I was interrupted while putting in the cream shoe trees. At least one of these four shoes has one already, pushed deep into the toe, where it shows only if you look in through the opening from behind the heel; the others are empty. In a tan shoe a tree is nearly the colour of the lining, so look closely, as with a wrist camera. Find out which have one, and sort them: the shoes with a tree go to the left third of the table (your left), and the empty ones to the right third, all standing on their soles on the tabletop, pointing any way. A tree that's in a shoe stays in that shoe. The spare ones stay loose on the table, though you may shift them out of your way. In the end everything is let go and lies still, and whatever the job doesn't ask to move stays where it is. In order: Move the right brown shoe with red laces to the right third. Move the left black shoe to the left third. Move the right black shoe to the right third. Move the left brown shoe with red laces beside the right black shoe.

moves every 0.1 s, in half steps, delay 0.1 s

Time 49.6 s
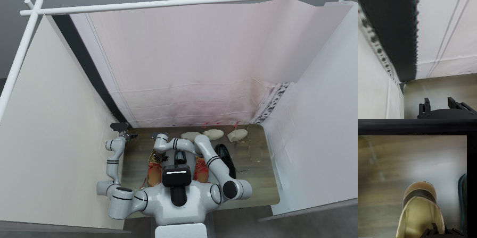C562 R467838357491600501599509494010e526745345 L418826399503583555600500494042e412776303

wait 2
R506468502500492500491
R512436501500484500491
R520428507500482502491
R529434508500482500491
R538450506500484500491
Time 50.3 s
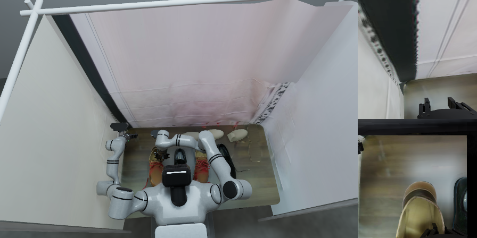C562 R471827356491600500599509506010e530740348 L418826399503583555600500494042e412776303

R538460506502486500491
R544472505500486500491
R544478505500486502491
R558488502500484500491
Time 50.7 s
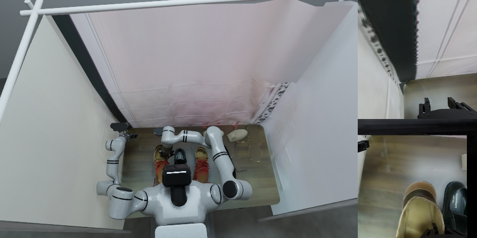C562 R479819357491600499598509518010e539737352 L418826399503583555600500494042e412776303

R568496502500480500491
R558500502500484500491
R558500502500484500491
R566500500500478500491
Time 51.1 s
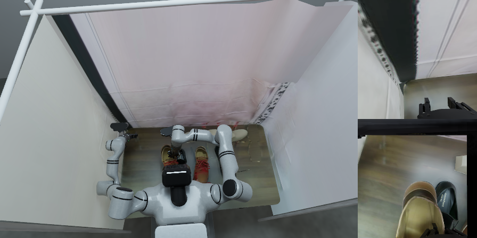C562 R490818357491600498595509530010e549737354 L418826399503583555600500494042e412776303

R570502500498480498491
R570502500498480498491
R572500496500478500491
R568500496500480500491
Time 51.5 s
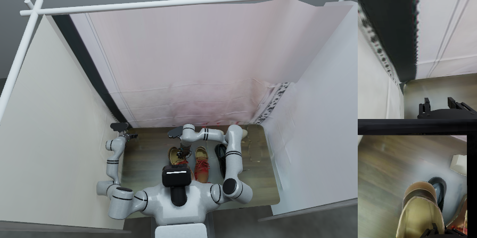C562 R505818356492600496587509548010e563737354 L418826399503583555600500494042e412776303

R566500494500480500491
R568500492500478500491
R564500492500480500491
R564500492500480500491
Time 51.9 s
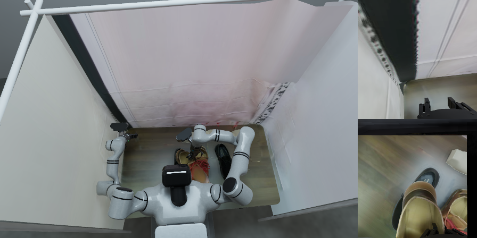C562 R518819354493600495577509563010e576736351 L418826399503583555600500494042e412776303

R567498488500478500491e558504472
R563498488500480500491e552506473
R563502486500480500491
R567500484500478500491
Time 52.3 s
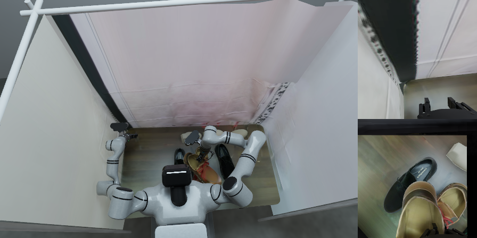C562 R530818352493600494567509574010e586736347 L418826399503583555600500494042e412776303

R565500484498480498491
R565500482500482498491
R567500480500480500491
R569500478498480500491
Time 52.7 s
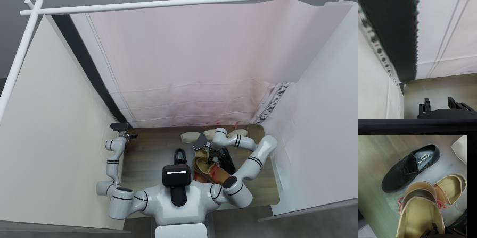C562 R544818348495600493551509586010e598734338 L418826399503583555600500494042e412776303

R567500478500482500491
R569500474500480498491
R572500472500480498491
R543500485500490500491
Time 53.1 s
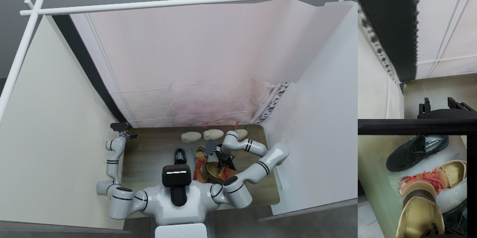C562 R558818343496600492535509593010e608730328 L418826399503583555600500494042e412776303

R543500481500492498491e524494460
R553500477500482500491
R572502466498482498491
R545500479500492498491
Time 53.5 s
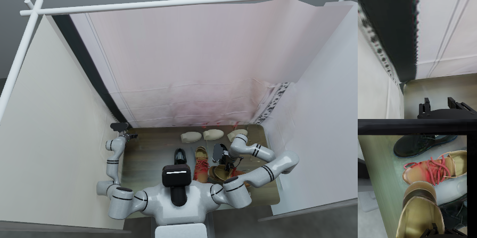C562 R568818339497600492523509597010e614727318 L418826399503583555600500494042e412776303

R545502477500492498491
R555502475500482500491
R572504466498484498491
R545502477498494498491
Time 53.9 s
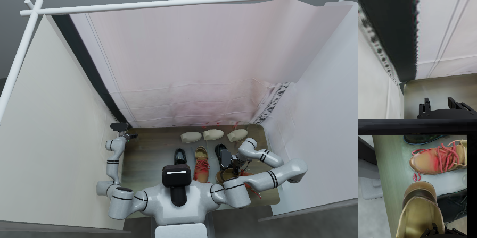C562 R578819334498600492511509599010e617722307 L418826399503583555600500494042e412776303

R545502477500494498491
R554504473500486500491
R572506460498486498491
R545504475500494498491
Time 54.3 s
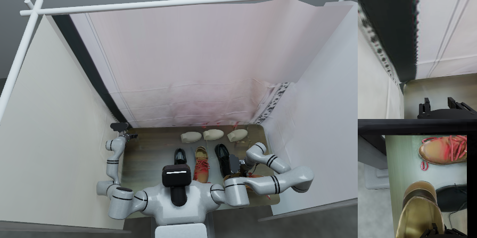C562 R589820329499600492501508600010e619716297 L418826399503583555600500494042e412776303

R545506475500496498491
R554510473500486500491e497492454
R566512464498490498491e497492452
R544528471498494498491
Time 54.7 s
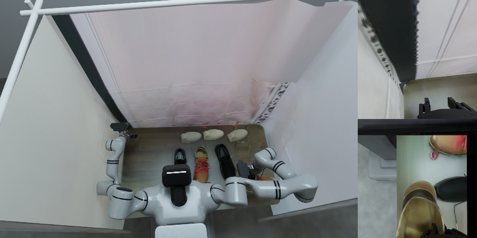C562 R599821324500600492492508599010e618713289 L418826399503583555600500494042e412776303

R527542482500498498491
R510558493
R504568498
R496566504
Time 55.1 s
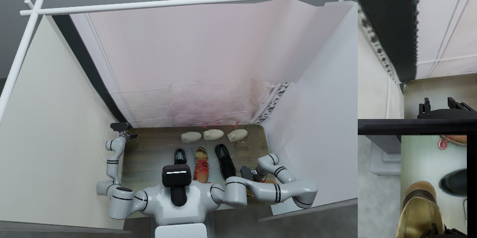C562 R604831320501600491490509599010e619719285 L418826399503583555600500494042e412776303

R496544506
R496536502
R500536502
R500534500
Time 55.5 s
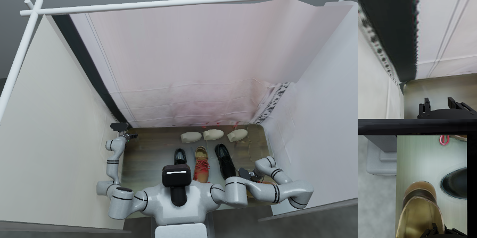C562 R604840320501600491490509599010e619728286 L418826399503583555600500494042e412776303

R500528502
R500524500
R500518500
R500516502
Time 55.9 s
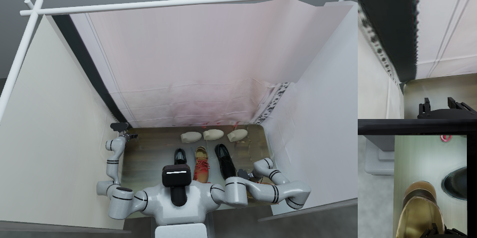C562 R604846320501600492490508599010e619733286 L418826399503583555600500494042e412776303

R502516500
R502516500
R502516500
R500508500
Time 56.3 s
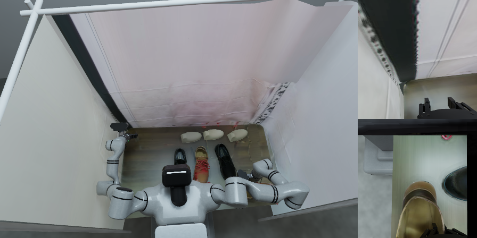C562 R604849320501600492490508599010e618735286 L418826399503583555600500494042e412776303

hold
hold
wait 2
R502502500498498500532
R502502500498500500532
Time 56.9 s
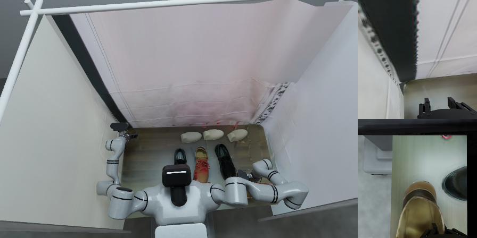C562 R604849321501600492489509599013e618736287 L418826399503583555600500494042e412776303

R500500500500500500525
R498500498500500500507
hold
hold
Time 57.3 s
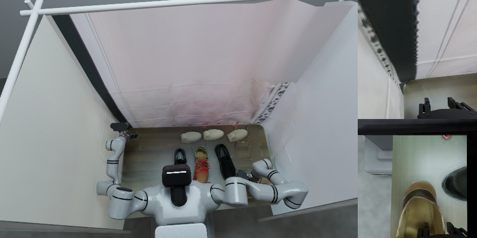C562 R604849321501600491490509599040e618735287 L418826399503583555600500494042e412776303

hold
R500464502
R500426506
R503424510500506498500
R502440506498512496500
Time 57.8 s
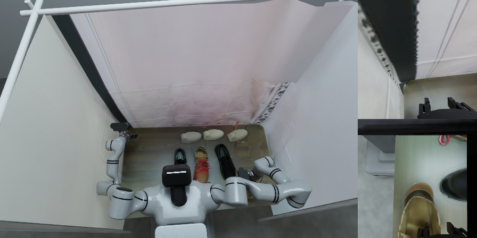C562 R603840322500600491490509599040e619729287 L418826399503583555600500494042e412776303

R491452515498514496500
R483458525500518494500
R474464538500522494500
R469468544500524492500
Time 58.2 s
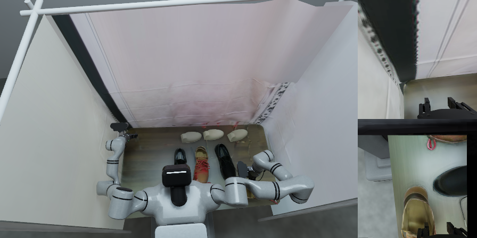C562 R601831324503599489505511599040e619724292 L418826399503583555600500494042e412776303

R459476555500528492500
R455484555498530494500
R455490557498530494500
R455496553498530492500
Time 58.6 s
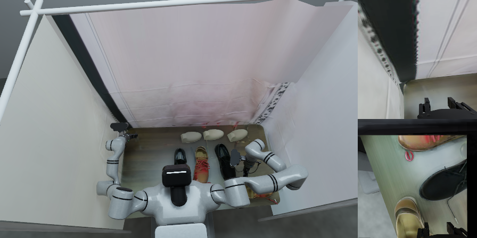C562 R594826334506599486530512595040e618728305 L418826399503583555600500494042e412776303

R453498553500530492500
R453498553500530492500
R455500551498530492500
R455500551498530494500e458534563
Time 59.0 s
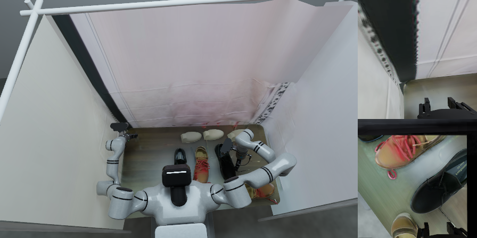C562 R585826344509598482554510584040e612734320 L418826399503583555600500494042e412776303

R455500551498530494500e454530559
R455500551498532492500
R455498551498532492500
R453498551498532492500
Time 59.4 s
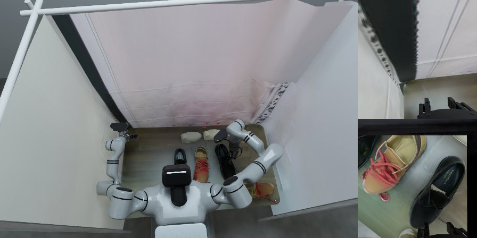C562 R577826354509597478573508567040e602739333 L418826399503583555600500494042e412776303

R453500551498532492500
R451502551498530494500
R468502532500516496500
R474504526500512496500
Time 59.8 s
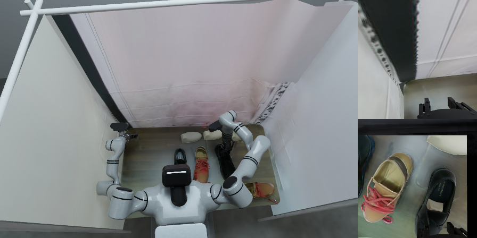C562 R569826364509596474587505549040e590741343 L418826399503583555600500494042e412776303

R476506530498518496500
R472506532500516496500
R476506526500512496500
R483504515500506498500
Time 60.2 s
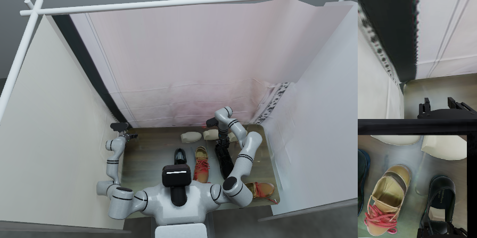C562 R565827369509596472592503539040e583741347 L418826399503583555600500494042e412776303

R489506511500504500500
R491510511500506498500
R491510513500506498500
R489508511500506498500
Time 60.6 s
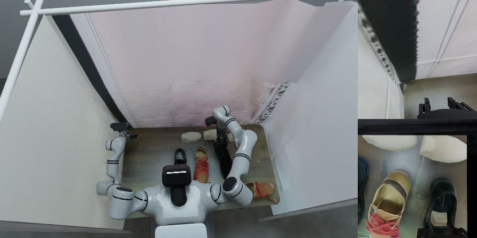C562 R563829372509595471594502534040e577741350 L418826399503583555600500494042e412776303

R491508511500506498500
R491510511500504500500
R493508508502504500500
R494502504
